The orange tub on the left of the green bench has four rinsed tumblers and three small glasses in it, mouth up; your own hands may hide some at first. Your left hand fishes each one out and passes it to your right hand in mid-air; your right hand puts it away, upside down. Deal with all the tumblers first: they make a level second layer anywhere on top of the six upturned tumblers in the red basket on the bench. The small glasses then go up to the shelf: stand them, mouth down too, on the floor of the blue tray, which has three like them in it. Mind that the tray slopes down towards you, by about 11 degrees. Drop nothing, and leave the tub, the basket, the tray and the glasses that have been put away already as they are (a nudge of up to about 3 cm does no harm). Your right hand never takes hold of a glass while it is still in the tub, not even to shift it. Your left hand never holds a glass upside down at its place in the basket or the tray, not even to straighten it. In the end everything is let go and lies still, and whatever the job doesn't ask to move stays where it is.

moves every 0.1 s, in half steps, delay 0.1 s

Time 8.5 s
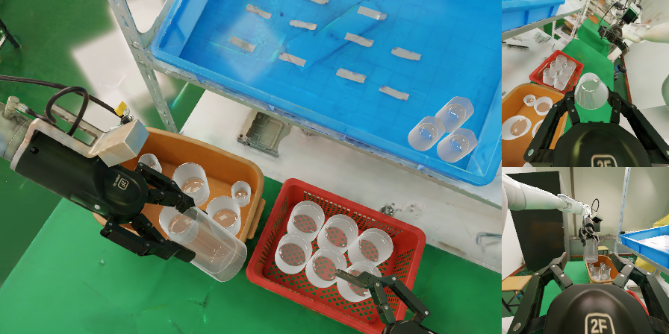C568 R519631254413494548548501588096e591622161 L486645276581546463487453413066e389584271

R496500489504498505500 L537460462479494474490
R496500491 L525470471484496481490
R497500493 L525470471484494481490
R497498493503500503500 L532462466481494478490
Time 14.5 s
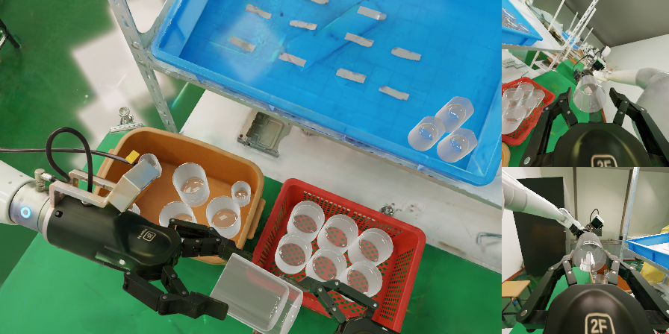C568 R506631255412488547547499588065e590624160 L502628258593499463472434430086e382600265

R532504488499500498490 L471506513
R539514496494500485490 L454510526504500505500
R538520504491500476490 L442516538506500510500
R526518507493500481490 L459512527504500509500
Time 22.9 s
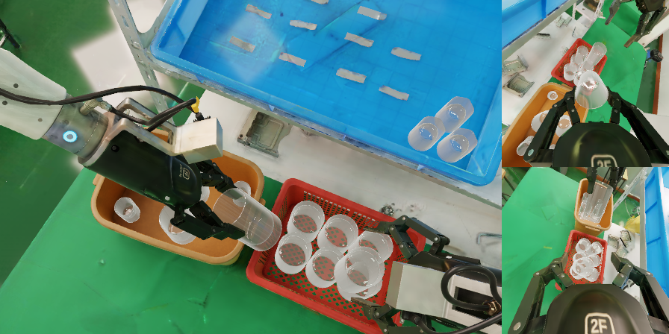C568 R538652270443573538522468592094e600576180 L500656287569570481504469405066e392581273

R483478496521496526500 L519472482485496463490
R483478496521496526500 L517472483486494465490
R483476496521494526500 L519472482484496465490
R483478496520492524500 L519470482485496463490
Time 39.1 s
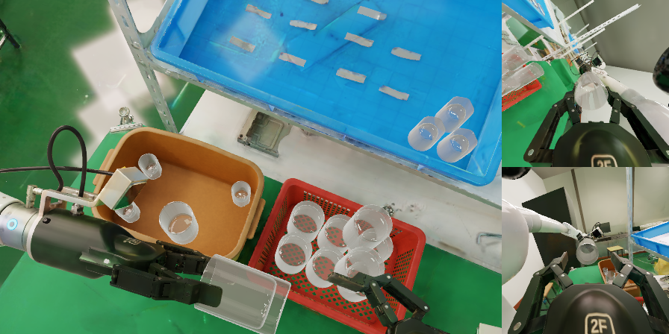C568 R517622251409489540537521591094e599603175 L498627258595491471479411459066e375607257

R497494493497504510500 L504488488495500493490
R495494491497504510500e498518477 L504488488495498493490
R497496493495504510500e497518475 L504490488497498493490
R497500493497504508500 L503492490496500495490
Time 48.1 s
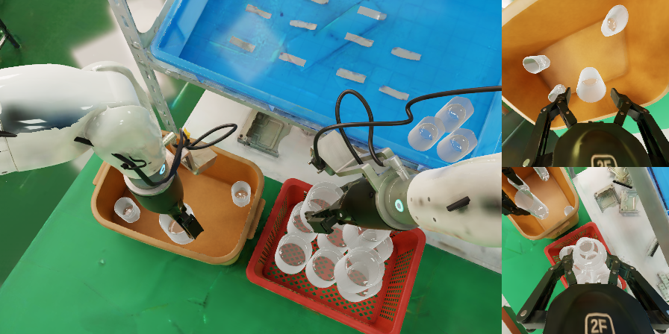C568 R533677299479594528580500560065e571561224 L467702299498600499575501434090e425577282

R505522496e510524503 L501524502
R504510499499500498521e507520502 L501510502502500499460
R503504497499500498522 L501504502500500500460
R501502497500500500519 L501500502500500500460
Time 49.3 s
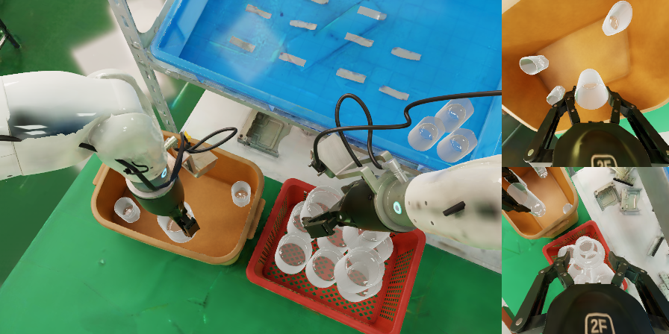C568 R534677299479594528580500560086e572563224 L467702299498600500575501434066e425577282

R494438485502500510500 L504400499499500496490e479454489
R489436472502500521500 L506390493497500493490
R495452465501502523510 L513402489496498484490
R494466468502504523510 L518422480494500479490
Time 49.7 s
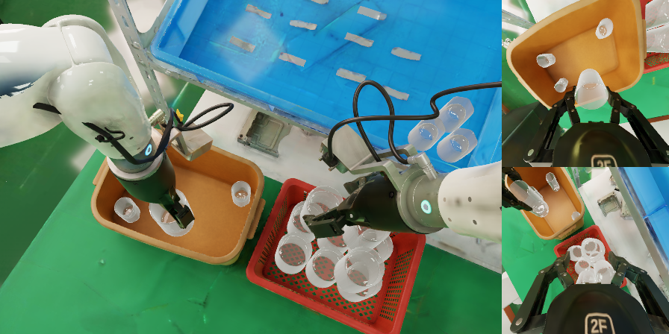C568 R532665296471591529579506561086e577560218 L468683298502600498575497434066e421569280

R492478469502502521507 L517436476492500479490
R490476468501502525500 L523440472489498472490
R487474460501502530500 L530440467488498464490e419492474
R489474455502502532500 L527446464487498462490e416502471
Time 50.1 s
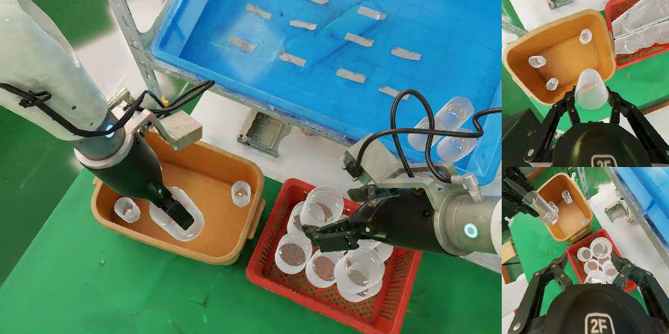C568 R530659290456584531578518560095e586564209 L472670293520598492572480434066e409566277

R487476456502502532500e546552441 L532452466487498462490
R488476458502502532500e540554442 L530460467485498463490
R488476458502502532500 L532462466485498463490
R489474459502504533500 L530462467487498462490
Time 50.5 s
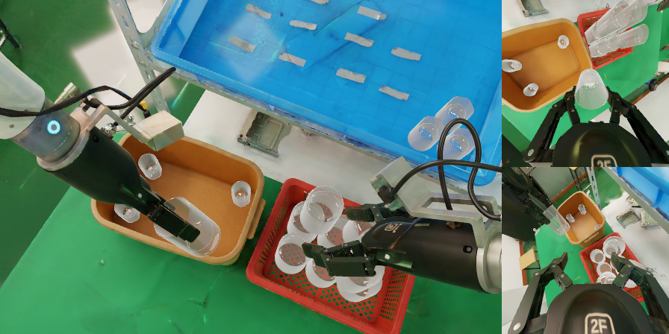C568 R527653282439572533572533561095e595573197 L478661285544588483564456437066e393570271

R489474459502504532500 L531460469487498460490
R489474459502502532500 L530462467485498461490
R487472460502502532500 L529462469485496463490
R489474459500504532500 L529460469485496463490
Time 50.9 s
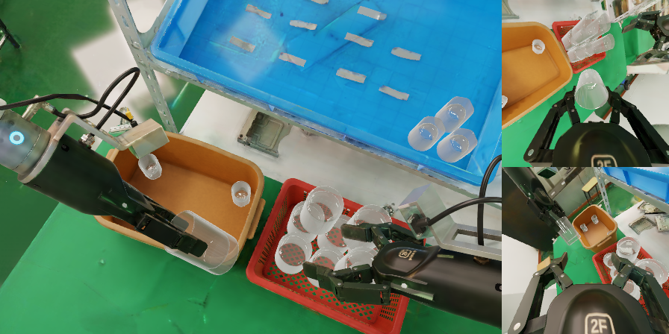C568 R525647275425556536564547561095e599582188 L484654278565571475549435442066e383580266

R489472459502502533500 L529458469487498462490
R489472459502502533500 L529458469487498460490
R489472459502502532500 L530460471485498461490
R489470461502502532500 L528460472484496463490
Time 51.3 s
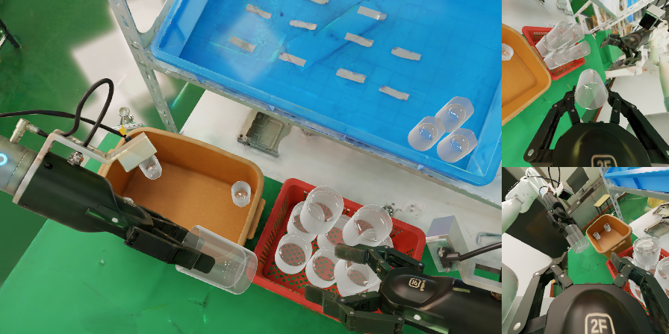C568 R522642267415536538552559562095e600591181 L489647271582549469529419449066e376589261

R489470461502502532500 L528458468485498463490
R489470459502502532500 L528456468485498463490
R488470458502502533500 L528456468484498463490
R491476467501502525500 L523462472488500468490
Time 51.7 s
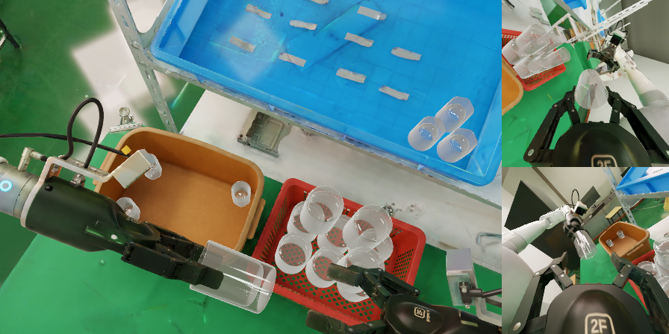C568 R520635259409516539539567563095e600598176 L495640264591523467507410457066e375597259

R495484476500500517500 L517470478491500478490
R496486484501500513500 L514474486493500483490
R495492487500500511500 L510476487494500485490
R496492489501500508500 L509480490495500487490
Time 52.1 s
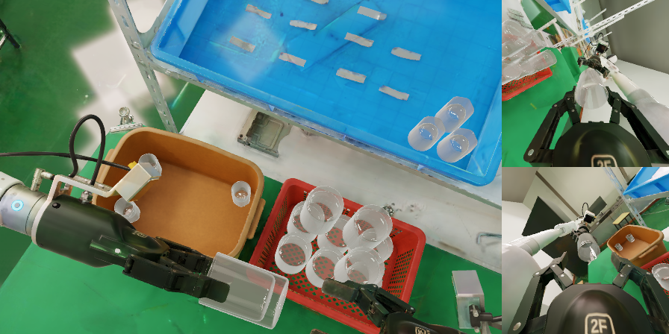C568 R519632255408505540531571563095e599603174 L498635260594508466494407463066e376603259

R497494493 L505484496499500492490
R497494493500500504500 L507482495499500492490
R496492491500500506500 L508480493498500490490
R498492488501500508500 L508480488496500489490
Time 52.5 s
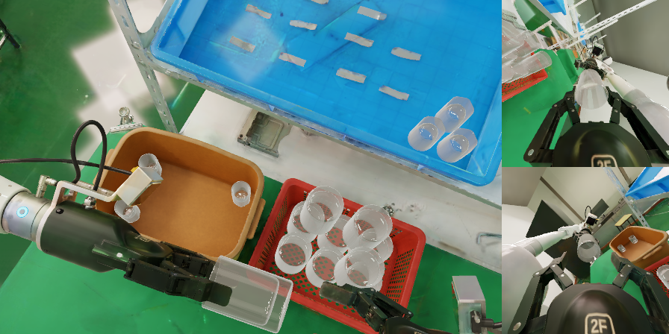C568 R518631254408501540528572563095e599604173 L499634258594503466490407465066e377606259

R499494492 L505482492498500490490
R499498496 L502486495
R499498496 L502488499
R499498496 L501488502
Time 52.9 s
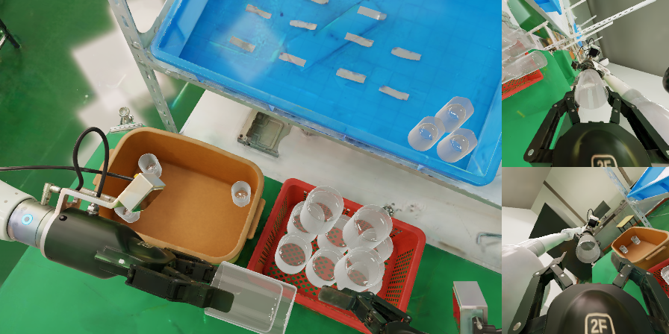C568 R518631252408499540527572564095e599605173 L500633257594499466486407466066e377608259

L501488502
L501488502
L501488502
L501490502
L501494502
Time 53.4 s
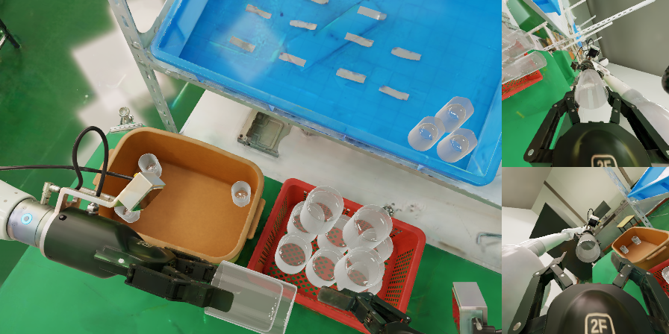C568 R518630252408498540526573564095e599605173 L500632257594498466486407466066e377608259

hold
L500496500
L500496500
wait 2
R483500500
R468502500
R454504509
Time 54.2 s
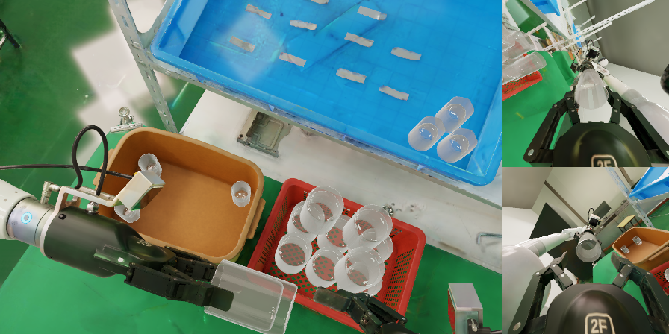C568 R515630252408498540526572564095e599605172 L500632257594497466485407466066e378608259

R447504518
R455502517
R468502512
R483502507498500501460
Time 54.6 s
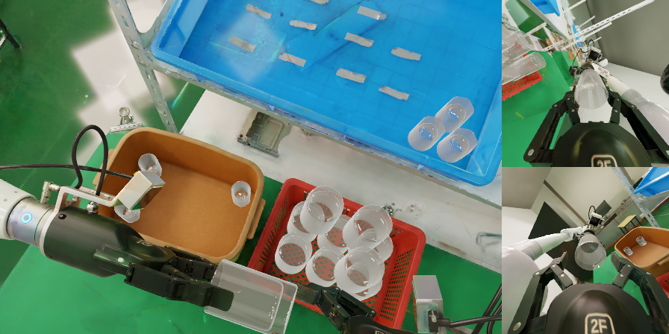C568 R506631255408498540526572564095e599605171 L500631257594497466485407466066e378608259

R494502502498500501460
R499502503500500500460
R498500501500498500460
R498500501500498500460
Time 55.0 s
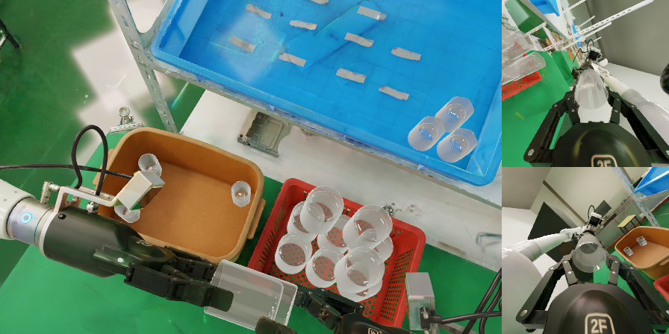C568 R505631255408498540526573563065e599605171 L500631257594497466485407466066e378608259

R497500499500500500460
R497498499500500500460
L500500500498500501521
L500500500498500501521
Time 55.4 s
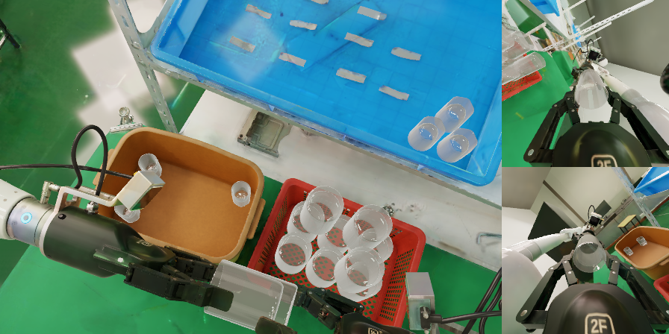C568 R505631255408498540526573563065e599605172 L500631257594497466485407466067e378608259

L500502500500500500519
L499506498501500502506
L500506500
L501508502
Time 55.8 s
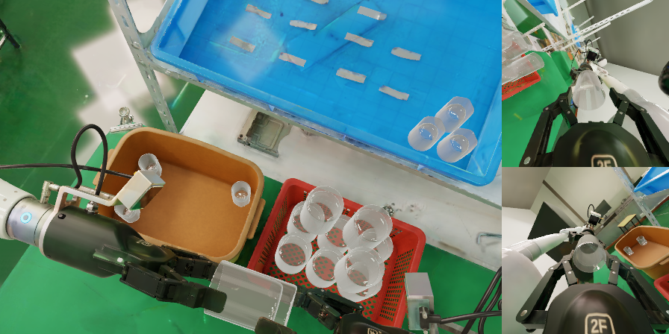C568 R505631255408498540526573563065e599605172 L500630257594496466484407466086e378608259

L499510503
R512500498 L483510507
R527500492 L468510512
R532510500496500489490 L452518525503500507500
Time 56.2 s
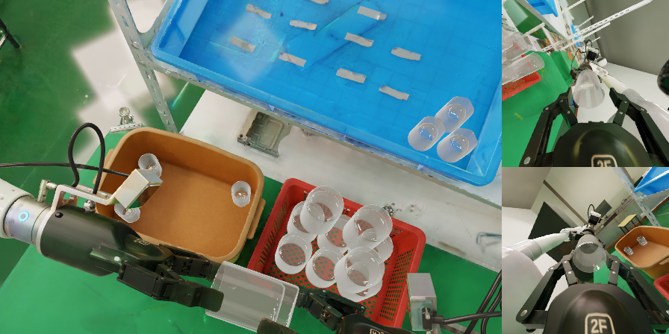C568 R506631255408498540526573563065e599604172 L498630258594496466484407466086e378608259

R531520507494498479490 L443526535504500511500
R523516510497500482490 L459522527505500509500
R518522512496500478490 L486536529511502517469
R518530519490500469490 L500552543517502528469
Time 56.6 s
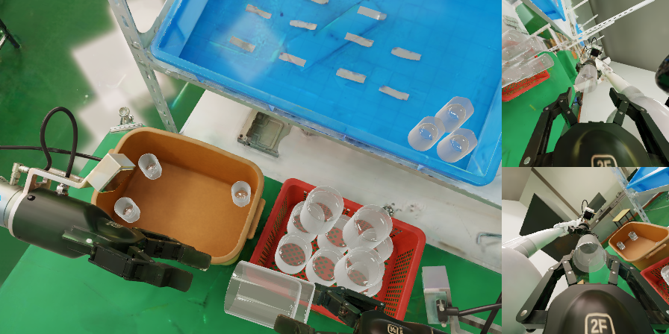C568 R511634256408511538534572561065e600600172 L490633263594504466490408462082e378606260

R515518518496500478490 L501538536514500520477
R515520516496500478490 L502540533514500520493
R516532519490498469490 L506554543518500530500
R521528526493498464490 L510556554523498532500
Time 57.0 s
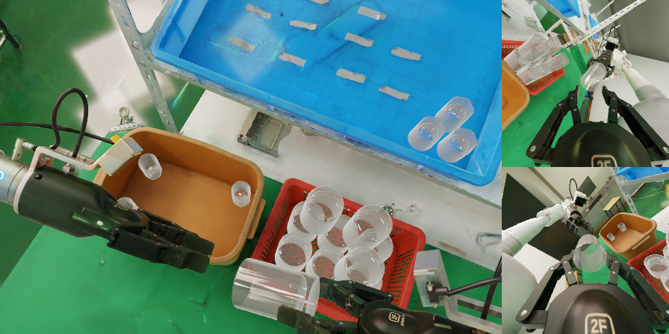C568 R514639259412529536546569556065e601592174 L490641271591522466503412452055e380601263

R518530525493498464490 L507556551525500531500
R518532525491498465490 L505558552524500534500
R519532527490496463490 L508556553524500534500
R518532525492496462490 L508554553526500533500
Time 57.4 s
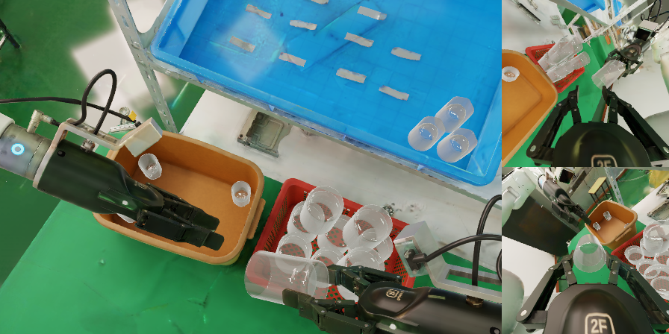C568 R517645264422553532561560552065e600582180 L492652281584547472522424439055e383592267

R518530525493496464490e483456556 L505554552526500533500
R518530525491496465490e478456560 L505554552525502531500
R518530525491496465490 L506554554523502532500
R518530525492498462490 L506556554524500534500
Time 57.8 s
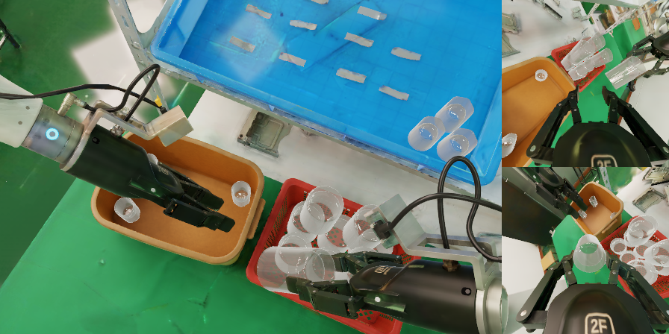C568 R520652268437574525574546549065e596572193 L494662290570568481537442427055e389584271

R519532522492498462490 L506556554526500533500
R516528524493498464490 L506556554525502531500
R518530525491498465490 L507558555525502531500
R511518517496498478490 L503536535516502519500
